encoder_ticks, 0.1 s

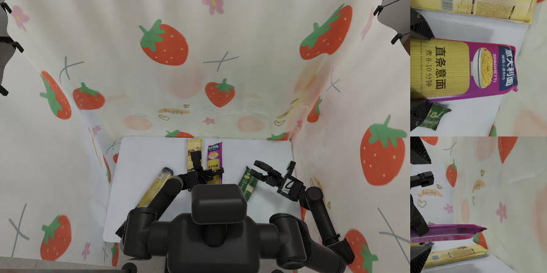R joints 13 -49 2 -95 -117 51 28, 388 -181 194, 50 87 1, 1 0 -100, 108. L joints -4 21 -30 -122 92 41 62, 383 -16 112, 50 -42 -76, 0 -87 49, 78. Camera -83 27 1333, 48 1 -88, 4 -100 1
2200,1488,2067,972,722,2628,2368,108,2000,2292,1703,661,3096,2515,2756,78

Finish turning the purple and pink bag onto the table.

2201,1478,2063,988,725,2635,2379,108,1952,2235,1638,706,3040,2529,2853,61
